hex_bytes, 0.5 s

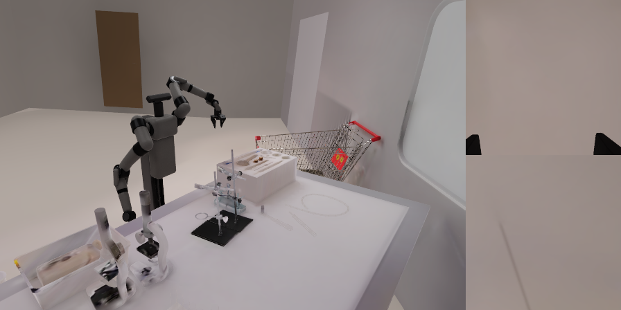R -569 1193 1507, 28 82 -50, -32 -41 -86, 89. L -117 612 2332, 0 100 0, -90 0 -44, 52. Base. Camera 874, 0 34 94, 100 0 0

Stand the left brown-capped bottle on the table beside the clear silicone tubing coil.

80080080080080080001C8008008008008008006D89427B7794
